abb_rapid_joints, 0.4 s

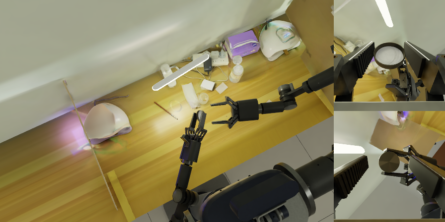R joints -4 53 -53 -104 79 -52 147, 376 -117 245, 33 95 0, -85 29 -43, 68. L joints 101 100 -38 -104 61 10 -102, 389 -62 265, 75 -65 12, -42 -33 84, 50. Camera 133 202 1429, 27 -12 -95, -43 -90 -1
T_ROB_R: MoveAbsJ [-3.7,53.4,-52.9,-104.1,78.9,-51.9,146.8], vmax, fine, tool0;
T_ROB_R: g_MoveTo 68.4;
T_ROB_L: MoveAbsJ [101.4,99.8,-37.6,-103.6,60.5,9.6,-102.1], vmax, fine, tool0;
T_ROB_L: g_MoveTo 50.2;

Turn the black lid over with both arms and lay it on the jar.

T_ROB_R: MoveAbsJ [-5.8,54.6,-52.0,-103.7,79.6,-53.6,146.6], vmax, fine, tool0;
T_ROB_R: g_MoveTo 69.9;
T_ROB_L: g_MoveTo 44.0;
